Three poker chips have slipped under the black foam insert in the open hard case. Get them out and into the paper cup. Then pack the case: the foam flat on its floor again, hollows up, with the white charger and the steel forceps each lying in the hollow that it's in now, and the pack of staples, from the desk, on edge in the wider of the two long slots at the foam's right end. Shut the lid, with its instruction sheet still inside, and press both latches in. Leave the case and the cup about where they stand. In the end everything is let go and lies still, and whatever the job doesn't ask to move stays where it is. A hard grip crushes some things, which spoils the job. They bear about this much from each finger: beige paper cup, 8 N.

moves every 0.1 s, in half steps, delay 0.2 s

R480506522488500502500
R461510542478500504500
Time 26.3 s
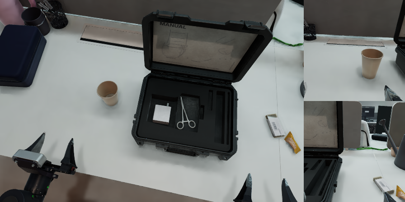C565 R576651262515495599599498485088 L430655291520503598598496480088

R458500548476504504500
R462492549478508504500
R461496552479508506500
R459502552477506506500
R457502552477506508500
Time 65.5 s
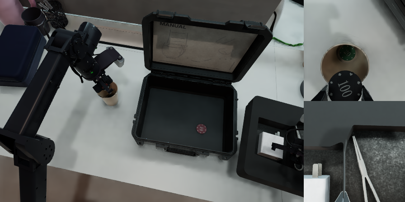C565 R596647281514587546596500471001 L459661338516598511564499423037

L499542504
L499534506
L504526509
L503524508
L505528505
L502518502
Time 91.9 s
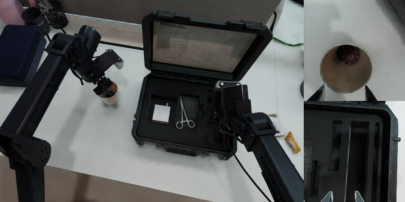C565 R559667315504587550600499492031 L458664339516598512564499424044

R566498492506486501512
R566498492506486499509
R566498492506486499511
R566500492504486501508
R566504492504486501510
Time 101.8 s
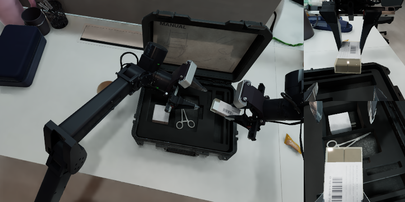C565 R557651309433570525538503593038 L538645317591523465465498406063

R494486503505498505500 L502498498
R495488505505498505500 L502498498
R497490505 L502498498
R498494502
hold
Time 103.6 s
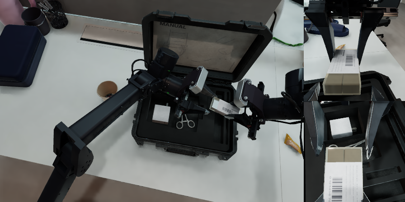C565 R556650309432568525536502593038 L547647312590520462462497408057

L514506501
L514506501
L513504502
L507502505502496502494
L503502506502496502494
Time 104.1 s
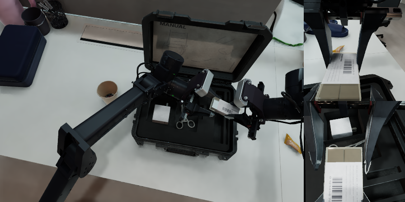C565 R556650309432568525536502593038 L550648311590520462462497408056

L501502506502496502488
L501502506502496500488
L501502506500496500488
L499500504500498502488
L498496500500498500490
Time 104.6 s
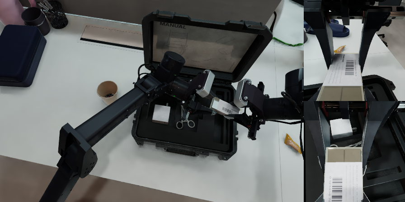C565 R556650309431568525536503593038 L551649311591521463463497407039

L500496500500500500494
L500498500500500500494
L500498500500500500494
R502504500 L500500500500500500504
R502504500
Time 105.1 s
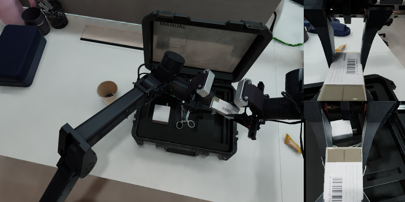C565 R556649309431568525536502593038 L550648312591521464463497407038

R502504502
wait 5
R502502500500502498516 L500498500500500500490
R502502500500502498516
R498498498500500502511
R495492497
R493492497
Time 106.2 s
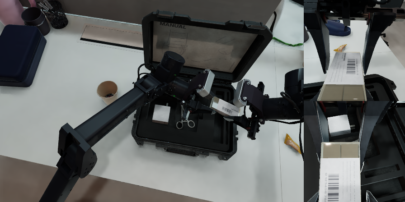C565 R557651310433570526537501593053 L551649312591521464464497407038

R493494497
R495496497
R498494498498500498500 L500500498542510482490
R496492501497500494500 L500500498581518467490
R496492503497502492500 L500500500606524457490
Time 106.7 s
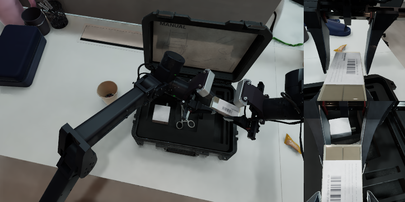C565 R556650309432568526537501593054 L551648312591521464463501407038

R498500502494502491500 L500494500614526455490
R500504502492502491500 L500494498617526453490
R500502502492502489500 L500494498617526453490
R500504502494502491500 L500496500616526455490
R500506500495502493500 L500496498616526455490
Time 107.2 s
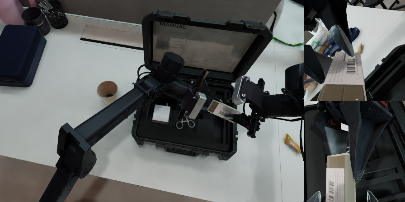C565 R555646310435572525537501593054 L550649312591521464463582456038

R502508502497502496493 L500498498574516470490
R502508502497500496493 L500498500532508486490
R503508504497500496489 L500496500509502496490
R505508503497500496492
R502508502
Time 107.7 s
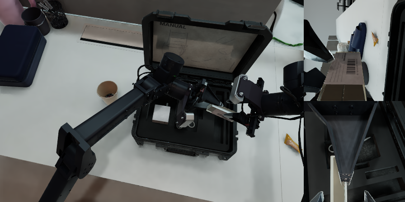C565 R555646309437574524537502593044 L550648311591521464480598506038

hold
hold
hold
R500500500500500500493
R500500500500500500493
R500500500502500500486
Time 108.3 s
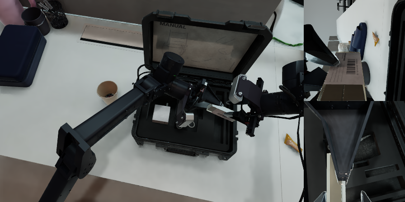C565 R555647310438575523537502593037 L550648311591521464479598506038

R500498500502500500486
R503498504502500500486
R503496504504500499486 L501498494
R503496506504500499489 L503498491
R503496508504502501492 L501498492
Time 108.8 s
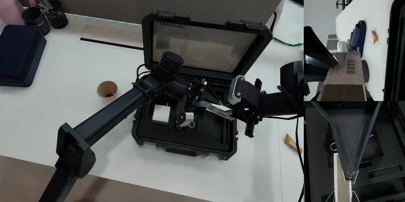C565 R554647309437575521536504593016 L550648313591522466479598506038

R503496506504502501494 L501498492
R503496506504502499494 L501498492
R503496506 L501498492
R503498506 L501498492
R503498506 L501498494
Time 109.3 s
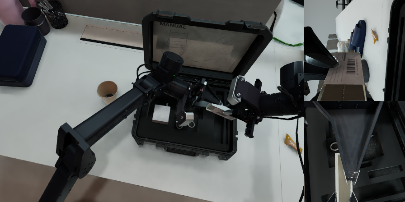C565 R554647309437575522536503593016 L550648313591522466479598506038

R503498506 L501498494
R503498506 L501500494
R503500506 L501500494
R503500506 L501500494
R503498506 L501500494
R503500506 L501500494
R503500506 L501500494
R503500506 L501500494
R503500506 L501500494
R503500506 L501500494
R503500506 L501500494498502500518
R503500506 L501500494498502500518
R499502494 L503502504502498500512
R488508476488494502490 L497506531507488503500
R484506478491494504490 L494506536507488503500
R492504487494496503490 L498504523504492501500
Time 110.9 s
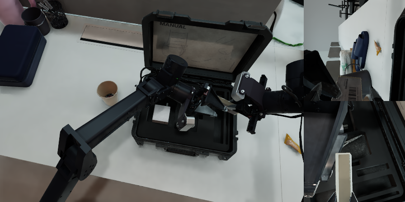C565 R556646311439574527539499592016 L551648308590520460480598504055

R495504493 L502508510
R504504491 L476502512
R514504489 L449494521
R519506491498508500490 L430482529496498501500
R519510493498518498490 L424470530491496497500
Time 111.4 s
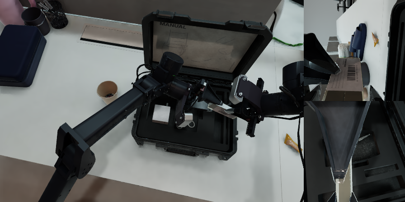C565 R556648309438575523537502593016 L547649313591522464478597505055

R512508500499526496490 L431470525477492498500
R509508504501532494490 L439470523465490498500
R507510507501536494490 L442466527461486499500
R506510509501538494490 L440464529459486499500
R504508513499540494490 L439462531457486500500
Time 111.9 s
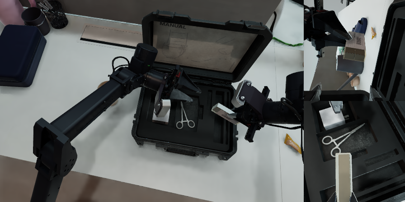C565 R559651307444577532554504584016 L531644320594517470478596485055

R504508513499540494490 L439464531457488500500
R504510511499540494490 L437466532457488500500
R506510511499540494490 L437466532457488500500
R506508511499542494490 L437466532457488500500
R506508511499542494490 L437466532457488500500
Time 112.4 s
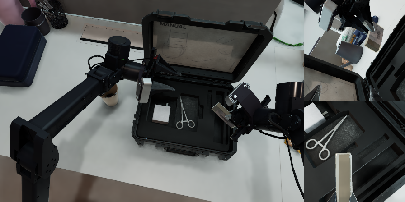C565 R558655308459580543576504565016 L516637329597509478482585451055

R508508511499542496490 L437466534457488500500
R508508511499542496490 L437468534457488500500
R508508511499542496490 L439470533457488500500
R506506511499540496490 L441470535457488500500
R508506511499542496490 L446470536455488500500
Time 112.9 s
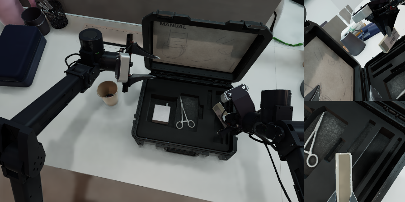C565 R558659308476584549592503540016 L501631338599503488489564424055

R510506510499542494490 L448468538455488500500
R508506509499542494490 L453468543457488500500
R508508509499542496490 L457472546457488500500
R508512509500540498490 L473482552457488500500
R510512508500536498490 L486488549461488499500
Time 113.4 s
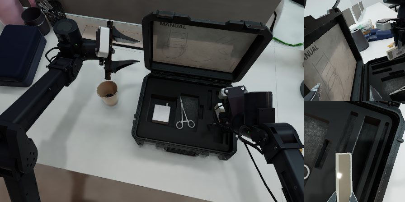C565 R557662309491586550599501515016 L490625347600501497497538408055

R510506508499530496490 L493494542469490497500
R510504508501524496490 L498496537475492498500
R510500508501520496490 L498496533482492499500
R510498508502516498490 L501496528484494499500
R509498506502514498490 L500498524487494498500
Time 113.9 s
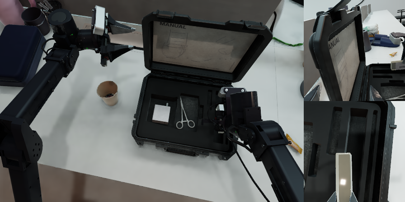C565 R557665309503588548600501493016 L488622357600500504504514401055

R509498506501514496490 L500500522487496498500
R507498507503512495490 L500498522490496500500
R507498507503512495490 L500496520490494500500
R507498507503512495490 L499498518490494500500
R509498506503508495490 L501500514494496499500
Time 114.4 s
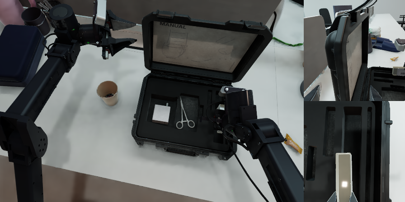C565 R557666309506588547599501486016 L488621361600499506506505400055

R509494506503506495490 L499502508
R509494506504504497490 L499502506
R509494506504504497490 L499502506
R507496505 L499500504
R505496505 L499500504
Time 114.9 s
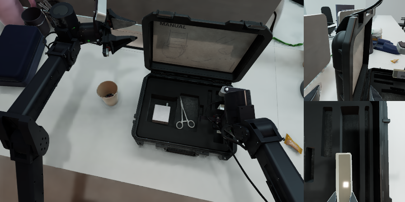C565 R557666309508588546599500484016 L488621362600499507507501400055

R503496504 L499500504
hold
hold
hold
hold
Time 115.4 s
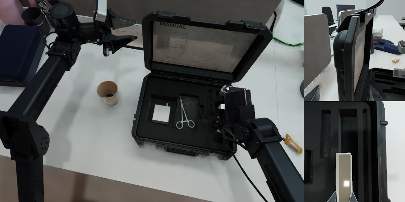C565 R558665310509588547599499483016 L488621363600499508508502400055

R502516502
R505532503
R504528501
R500526500
R498528500
R500530498
R500520498
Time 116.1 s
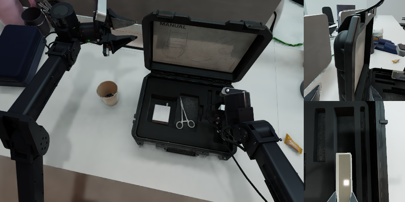C565 R559671311509587548598500482016 L488621363600499508508502400055

R498516500
R498520498
R499524496
R499522496
R498520498
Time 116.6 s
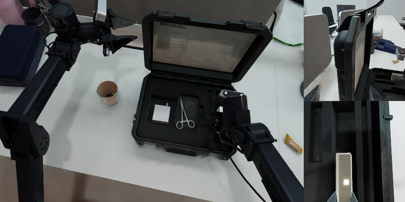C565 R559674310509587548598500482016 L488621363600499508508502400055

R498518498
R500512498498500498514
R499508496498500498507
R499506496
R497506496
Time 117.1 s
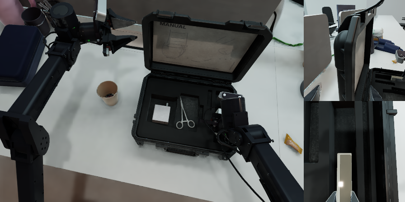C565 R559676311510587548598499481024 L488621363600499508508502400055

R497506496
R499506496
R500504498
R500504498
hold
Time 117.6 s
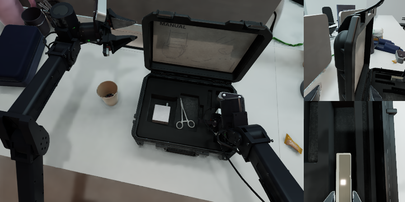C565 R559677311510587548598499481022 L488621363600499508508502400055

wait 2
R500482498 L518500501
R500466498 L537500502
R500454502 L545502500
R500456500 L544502498
R500464498 L533502500
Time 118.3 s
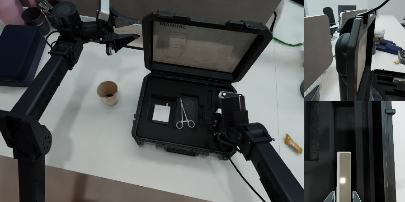C565 R559673310510588547598499482022 L493621363600499508508502400055

R500478498 L516502501
R500478500 L514502501
R500476500 L516502501
R500476502 L518502499
R500476500 L520502496
